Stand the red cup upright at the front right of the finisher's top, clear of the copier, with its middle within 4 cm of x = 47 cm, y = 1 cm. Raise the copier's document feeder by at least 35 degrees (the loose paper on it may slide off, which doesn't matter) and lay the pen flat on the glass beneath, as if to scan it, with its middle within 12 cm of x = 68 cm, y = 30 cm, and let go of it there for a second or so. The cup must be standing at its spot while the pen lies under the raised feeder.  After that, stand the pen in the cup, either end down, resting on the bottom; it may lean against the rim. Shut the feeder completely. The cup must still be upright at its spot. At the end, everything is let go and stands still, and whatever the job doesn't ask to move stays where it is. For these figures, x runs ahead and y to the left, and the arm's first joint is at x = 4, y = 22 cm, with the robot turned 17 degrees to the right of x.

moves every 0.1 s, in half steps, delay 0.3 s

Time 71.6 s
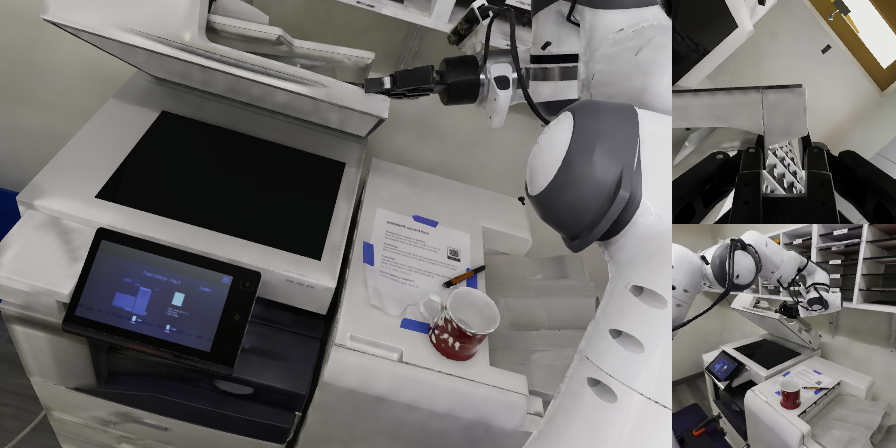C545 R535608430403524492490433426040e579557323

R505480494
R505482494
R503484492
R501488490
R499494490
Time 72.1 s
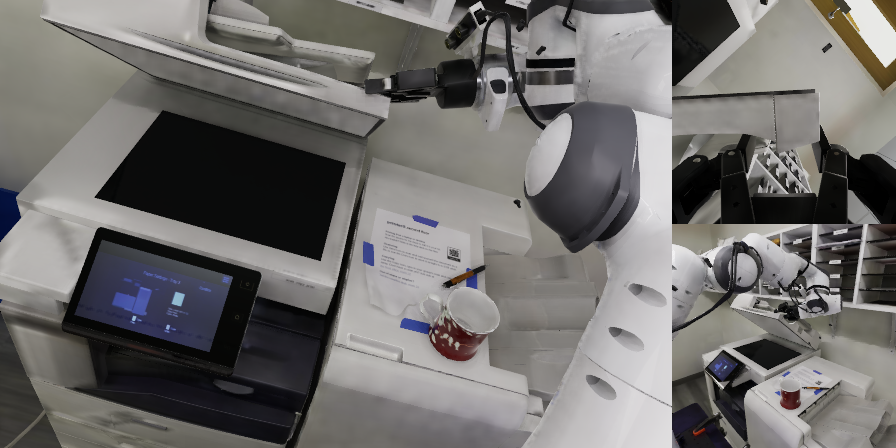C545 R535608431403523493490434426054e579557324

R499498490
R501502492
R525502493
R549498491
R576500490500498498500
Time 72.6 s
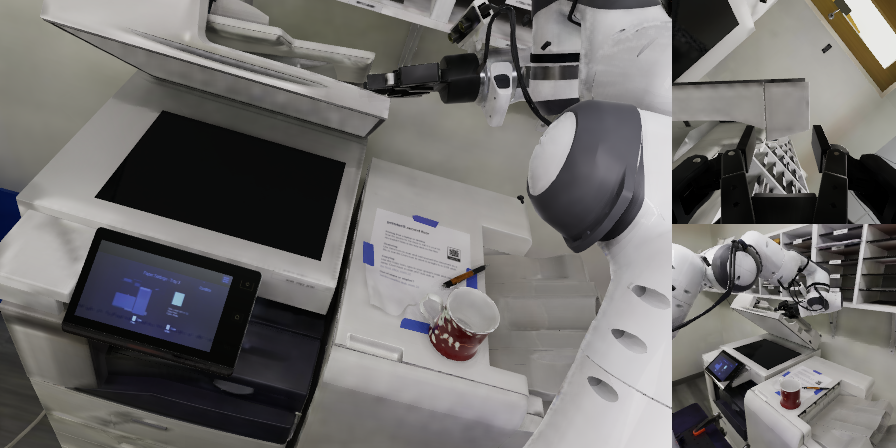C545 R535606430403524492490434425054e580557323

R593500492503496494500
R587504496505496492500
R577524496512486483500
R565546497519478474500
R555560498524472468500
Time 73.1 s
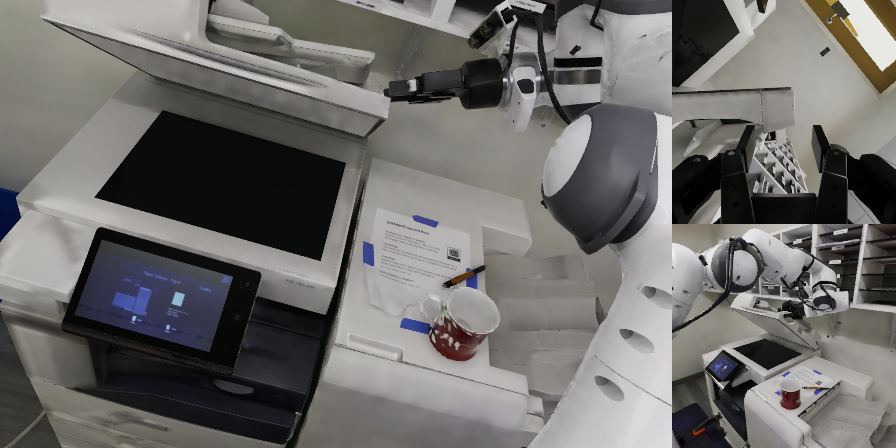C545 R547605427404525491489434425054e583557322

R548566499524470464500
R544568499526468465500
R542570499526466463500
R542570499526466463500
R542568499526466463500
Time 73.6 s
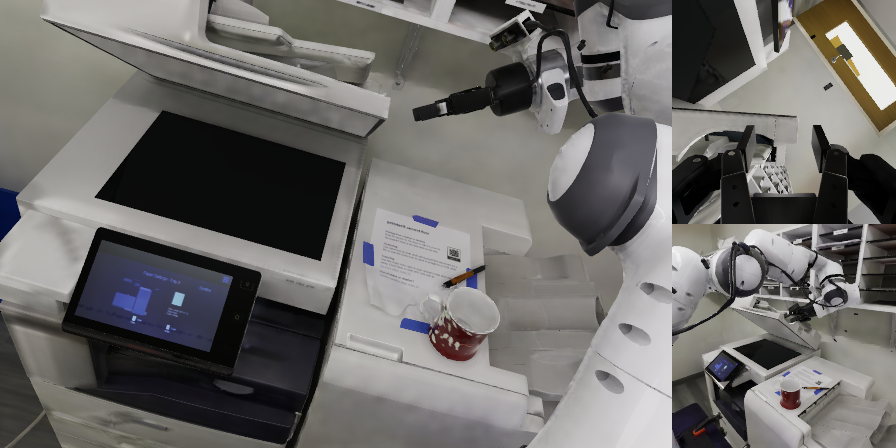C545 R559613423412544483489446417054e585559324

R542568499526468463495
R544568503528468461495
R542568501528468461495
R543562497530468461500
R541558490530470461500
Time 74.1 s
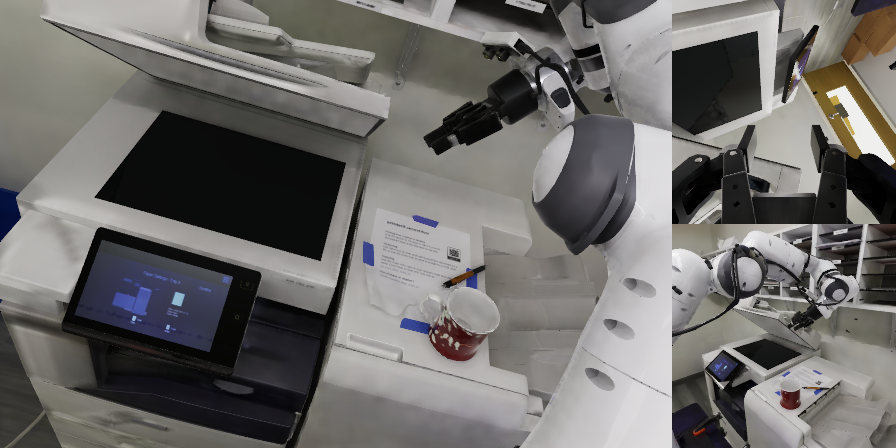C545 R567625420429566474496460408049e582560325

R540558484528470463500
R541556478528470463500
R539556474528468463500
R539556472528468463500
R540556470528468463500
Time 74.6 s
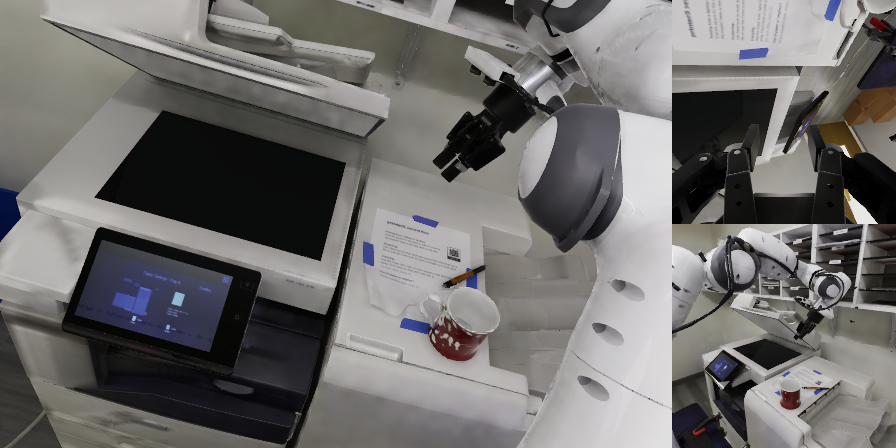C545 R577636419453585475506476403047e577556323

R540554468528468465500
R540554468526468465500
R540554466526468465500
R540554468526468465500
R538552468528466465495
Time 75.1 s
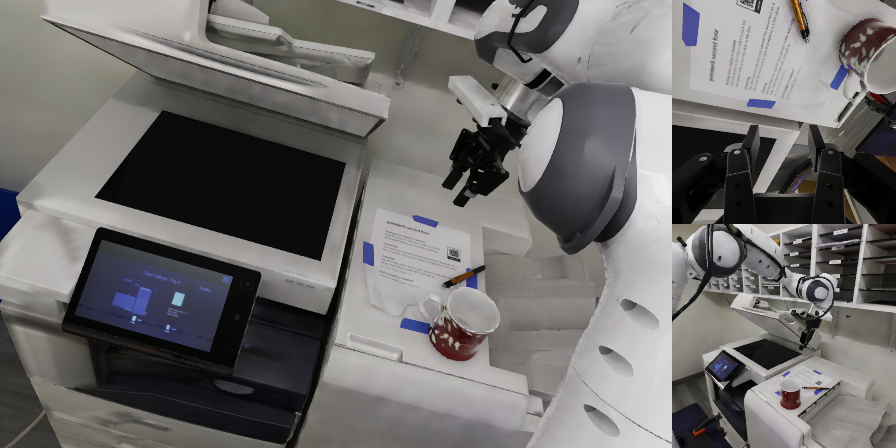C545 R586647417479596483521488403047e572548316

R538550468528466465495
R538552468528466465495
R538552468528468465500
R538562470526468467500
R536570470526470467500
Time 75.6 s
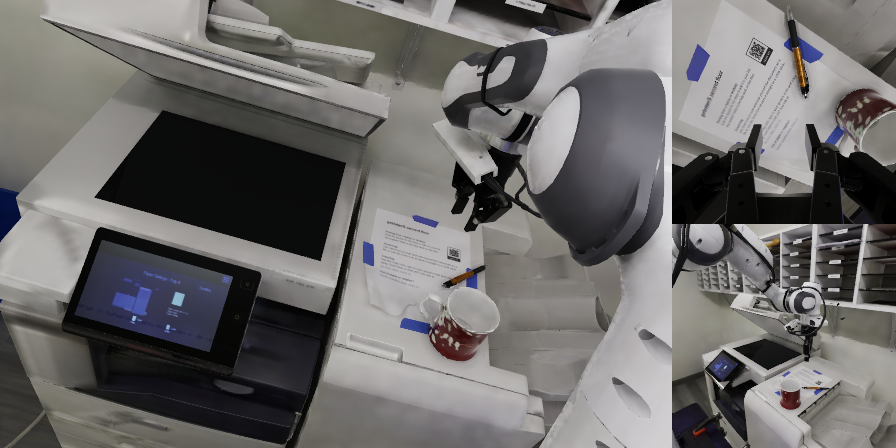C545 R595658414505600497537496407042e568543310

R523556476519480476500
R512556481516486484500
R507552493513492489500
R508552501511494489500
R510552503509496491500
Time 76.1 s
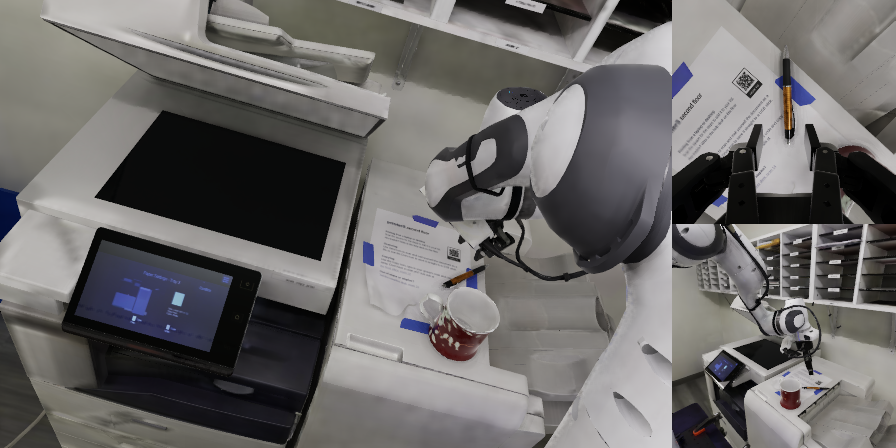C545 R602670409523597512553498416041e567541307

R507544507509498493500
R505538509507500495500
R505530511506500497500
R503526512504502496500
R503524512504502496500
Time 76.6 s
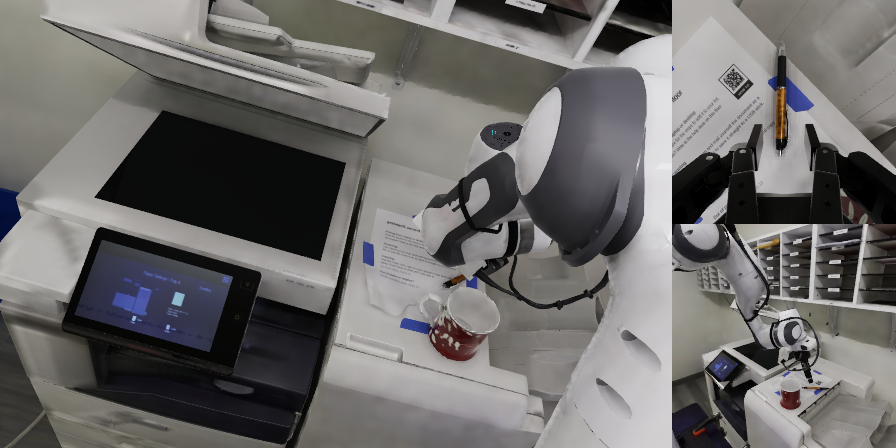C545 R603678407527595517557499418041e566543310

R503522512
R505522513506502499500
R505518513506502499500
R507514513
R505508513
